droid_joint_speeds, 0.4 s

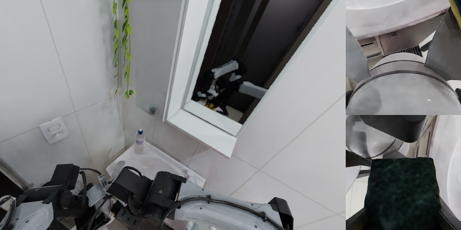R joints 50 80 71 -59 4 7, 210 1 232, 30 23 -93, 67 -74 3, 57. L joints -12 87 58 -51 31 57, 262 88 157, 4 -53 -85, -95 -28 14, 93. Camera 48 23 763, 67 -42 -61, -39 -90 19

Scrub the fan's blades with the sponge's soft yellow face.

[-0.14, -0.29, -0.06, -0.21, -0.07, -0.15, 0.57, 0.00, 0.00, 0.00, 0.00, 0.00, 0.00, 0.24]
